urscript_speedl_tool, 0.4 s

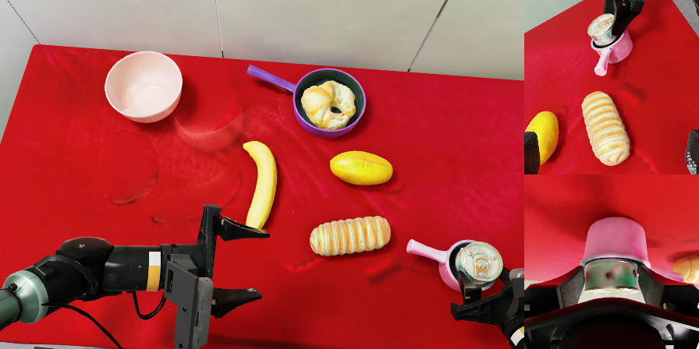R 375 788 114, -5 70 71, -99 4 -10, 63. L -10 644 110, 92 39 9, -12 49 -86, 82. Camera 863, 0 93 36, 100 0 0

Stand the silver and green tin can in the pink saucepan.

speedl(in_tool([0.000, 0.001, 0.000, 0.00, 0.00, 0.00]), a=5) # right
rq_move(107) # right
speedl(in_tool([0.000, 0.000, 0.000, 0.00, 0.00, 0.00]), a=5) # left
rq_move(44) # left
